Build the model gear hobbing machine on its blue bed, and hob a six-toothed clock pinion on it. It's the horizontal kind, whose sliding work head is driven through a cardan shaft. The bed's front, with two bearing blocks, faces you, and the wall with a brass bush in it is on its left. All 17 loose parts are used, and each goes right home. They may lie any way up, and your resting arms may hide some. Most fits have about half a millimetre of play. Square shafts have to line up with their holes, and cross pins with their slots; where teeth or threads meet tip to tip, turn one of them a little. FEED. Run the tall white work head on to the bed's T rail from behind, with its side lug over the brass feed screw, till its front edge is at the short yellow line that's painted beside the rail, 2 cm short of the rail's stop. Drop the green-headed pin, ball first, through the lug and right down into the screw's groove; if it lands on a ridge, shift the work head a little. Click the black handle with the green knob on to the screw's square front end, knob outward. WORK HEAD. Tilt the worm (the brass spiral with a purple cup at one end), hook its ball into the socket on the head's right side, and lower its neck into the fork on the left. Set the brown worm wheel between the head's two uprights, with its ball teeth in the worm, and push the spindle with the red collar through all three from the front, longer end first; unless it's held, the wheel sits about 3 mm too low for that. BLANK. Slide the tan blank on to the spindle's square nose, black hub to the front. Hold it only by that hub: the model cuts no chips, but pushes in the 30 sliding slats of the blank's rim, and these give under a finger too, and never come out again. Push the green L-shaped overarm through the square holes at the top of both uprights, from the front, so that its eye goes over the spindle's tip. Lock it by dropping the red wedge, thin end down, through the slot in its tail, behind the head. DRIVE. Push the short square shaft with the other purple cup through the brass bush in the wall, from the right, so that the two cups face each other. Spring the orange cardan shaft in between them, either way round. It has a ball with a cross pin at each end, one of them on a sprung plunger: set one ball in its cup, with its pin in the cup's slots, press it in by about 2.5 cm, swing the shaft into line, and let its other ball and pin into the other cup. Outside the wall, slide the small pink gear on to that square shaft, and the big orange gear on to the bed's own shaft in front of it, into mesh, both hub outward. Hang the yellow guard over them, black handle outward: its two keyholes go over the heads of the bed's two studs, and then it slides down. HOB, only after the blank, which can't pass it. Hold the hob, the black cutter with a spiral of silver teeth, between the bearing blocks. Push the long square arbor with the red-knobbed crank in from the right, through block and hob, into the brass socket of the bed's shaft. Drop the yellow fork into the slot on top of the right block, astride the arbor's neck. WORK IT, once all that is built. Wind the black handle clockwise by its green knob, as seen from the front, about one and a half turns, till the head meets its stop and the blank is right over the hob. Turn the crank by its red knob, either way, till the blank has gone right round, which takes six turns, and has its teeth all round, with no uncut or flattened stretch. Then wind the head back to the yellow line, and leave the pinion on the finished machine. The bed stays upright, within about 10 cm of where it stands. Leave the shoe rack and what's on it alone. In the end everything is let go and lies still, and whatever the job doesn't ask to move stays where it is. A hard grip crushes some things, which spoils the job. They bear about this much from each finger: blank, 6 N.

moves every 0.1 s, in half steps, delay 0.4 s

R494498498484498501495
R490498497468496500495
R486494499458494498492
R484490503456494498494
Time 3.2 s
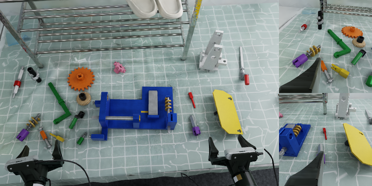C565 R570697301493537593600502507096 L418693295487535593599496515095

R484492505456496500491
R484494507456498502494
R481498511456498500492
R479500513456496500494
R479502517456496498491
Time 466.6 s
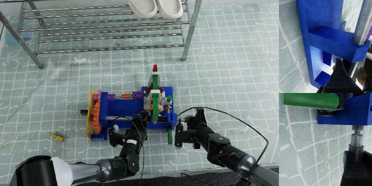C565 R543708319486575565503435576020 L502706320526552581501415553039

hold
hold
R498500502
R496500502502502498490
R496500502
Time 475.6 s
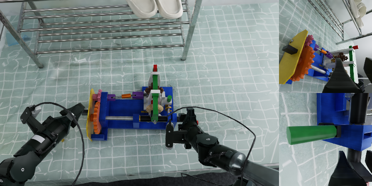C565 R534705318484574565502434575037 L452662313541544579563423510039

R428492468487514511500 L463498486500498530500
R428496464487512509500 L463498488498498530500
R428498464489512509500 L461496488498498530500
R428496464489512509496 L460498490497498528500
R426494464489512509500 L458498490496498530500
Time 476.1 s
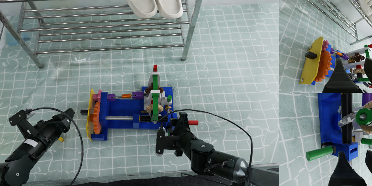C565 R523697311480575563509438578037 L444664311531552580578438510039

R428492464489512509500 L460498492496498530500
R425490470489512509494 L458496492494496530500
R425488476488514507494 L454494492494496530500
R423486480488512507500 L454494490493494528500
R424484494488510507500 L452496489491494528500
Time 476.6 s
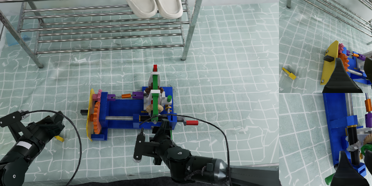C565 R507694303476577559519444581034 L435664309517558580589457513039

R425482508488510507500 L453496487491494528500
R427480516488508505500 L451498487489494527500
R429486522488506505500 L451496485489494527500
R427490526488504505500 L451494483487494527500
R426494528488504505500 L449494481487492527500
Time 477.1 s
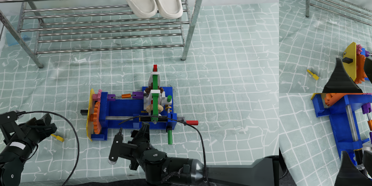C565 R489689299473580554529453583028 L425664307501563578596477517039

R421502526488502507500 L449492479487492527500
R421512522488502507500 L449492477485490525500
R417518520487502509500 L451492477485490525500
R443518513492500506500 L467494484489494515500
R443524509492500506500 L482496491494496508500
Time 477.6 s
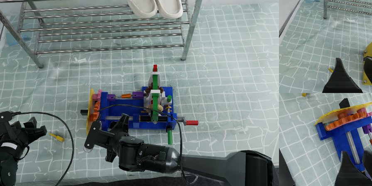C565 R473685303469582548536463586028 L415663304484567573597498523039

R433530508490500507500 L494498498
R419536510489500509500
R418546506487502509500 L504498500
R420552502487504511500 L506498500
R426554500487504511500 L504498500
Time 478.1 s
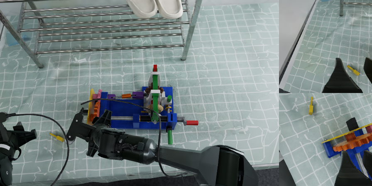C565 R459687306465584542539472588028 L407662301470568567595514527039

R428558496485504509500 L502500500500498496500
R430558494485502509500 L502500500
R434556492487502509500
R454542496492502506500
R462536498494502506500
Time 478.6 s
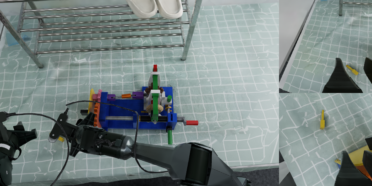C565 R444696305461585535541482589028 L407662301471569567595513527039

R466532498494502506500
R468532496494502506500
R470532496494502506500
R474528497496502506500
R478522499496502506500
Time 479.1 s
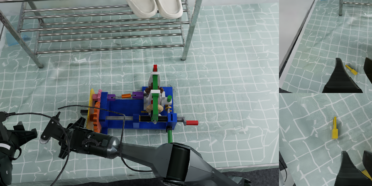C565 R434706304458586530543490590028 L408662301471569567595512528039

R480518501496502506500
R480518501496502506500
R480518499
R482518499
R486514501
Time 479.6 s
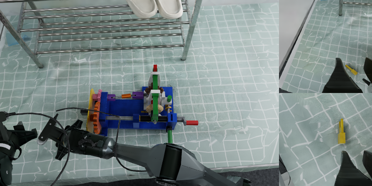C565 R430711303457586527544493590028 L408662301471569567595512528039

R490508501
R494506502
R494506502
R494506502
R494506502
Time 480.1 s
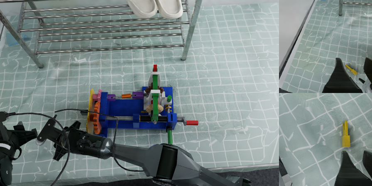C565 R427713303456586526544495590028 L408662301471569567595512528039

R496506502
R496504502
hold
hold
hold
hold
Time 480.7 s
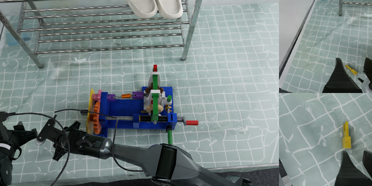C565 R427713303455586526545496589028 L408662301471569567595512528039

hold
R496518508496500498494
R491534516492498496494
R493544516492498494500
R499546514494498492500
R499538510496498494500
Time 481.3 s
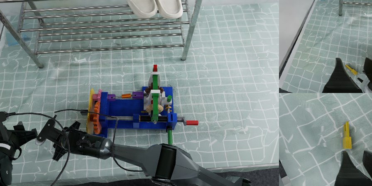C565 R426714303455585526545496589027 L408662301471569567595512528039

R498528506
R500522504
R500520504
R502520504
R504518504500498494500
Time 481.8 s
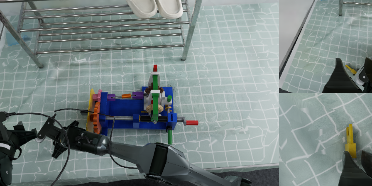C565 R423721305455586523545500589023 L408662301471569567595512528039

R502512502500500496500
R500504498498500498500
hold
R506502498
R508504498
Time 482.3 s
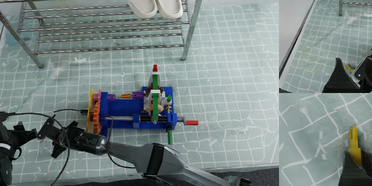C565 R421724306455586523544500590023 L408662301471569567595512528039

R508506498
R508506498
R508506498
R508504498
R504502500
hold
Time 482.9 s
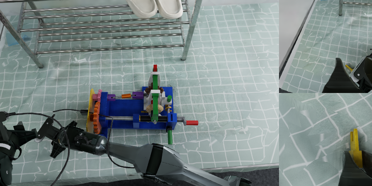C565 R420724306454586522545501590023 L408662301471569567595512528039

hold
hold
hold
hold
R500500500502500500477
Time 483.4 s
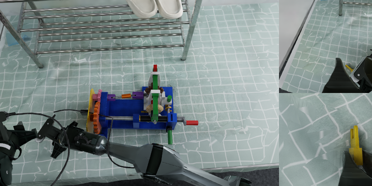C565 R421725306456587522545500589023 L408662301471569567595512528039

R500500500502500500477
R500502500500500500489
R500502498500500500489
R500500500500500500489
hold
R519478483504498500490
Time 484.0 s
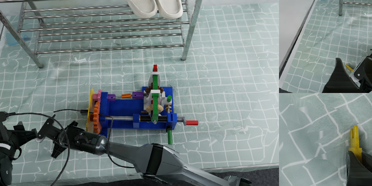C565 R421724306456587522545500590011 L408662301471569567595512528039

R540452466506496500490
R561420481516488493490
R564390497525478487490
R569372518531474486490
R579374524531472482490
R587384525531472478490
R591390525531474476490
R593394525531474476490
